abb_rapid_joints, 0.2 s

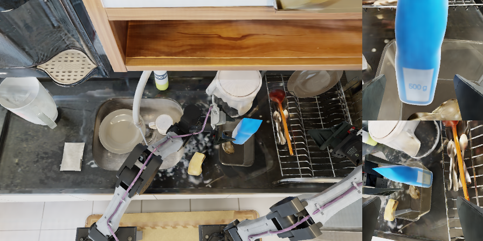R joints -62 110 123 -83 -62 -29, 295 -486 490, 85 27 -44, -3 -83 -56, 87. L joints -38 141 95 42 56 2, 389 -256 283, -7 -100 -4, -100 7 3, 78. Camera 35 -47 1291, 36 -1 -93, -2 -100 0
T_ROB_R: MoveAbsJ [-62.1,109.8,122.6,-82.7,-61.6,-28.7], vmax, fine, tool0;
T_ROB_R: g_MoveTo 86.7;
T_ROB_L: MoveAbsJ [-38.1,140.9,94.9,42.4,55.8,1.6], vmax, fine, tool0;
T_ROB_L: g_MoveTo 78.2;

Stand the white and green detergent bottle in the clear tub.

T_ROB_R: MoveAbsJ [-68.3,106.1,120.5,-83.0,-68.4,-30.7], vmax, fine, tool0;
T_ROB_L: MoveAbsJ [-35.3,134.1,87.4,44.8,56.4,2.0], vmax, fine, tool0;
T_ROB_L: g_MoveTo 78.6;
